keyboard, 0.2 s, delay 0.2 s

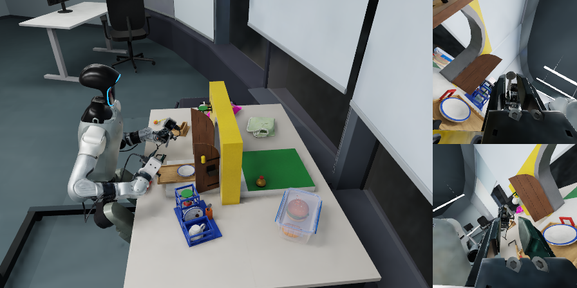R -225 732 994, 35 -28 90, 80 58 -13, 25. L -197 722 1121, 47 -56 -68, -78 -62 -3, 17. Camera 909, 0 57 82, 100 0 0

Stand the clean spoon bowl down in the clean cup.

L> d1 r2 s6 k1 e1 x17
